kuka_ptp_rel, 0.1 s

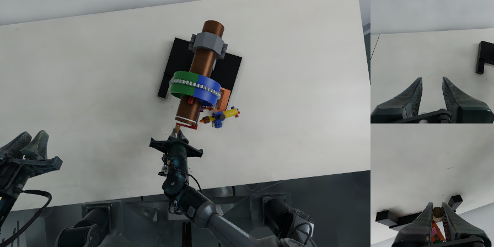R joints 66 116 -64 -55 39 -50, 278 21 67, 60 4 -80, 28 92 26, 15. L joints 3 57 -50 -3 42 4, 291 316 292, 74 3 -67, 4 -100 -1, 34. Camera 296 -17 696, 2 1 -100, -5 -100 -1

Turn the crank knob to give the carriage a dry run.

R: PTP_REL {A1 0.03, A2 0.10, A3 -0.63, A4 0.32, A5 0.33, A6 -0.61}
R: GRIP(0.0)
L: GRIP(34.4)
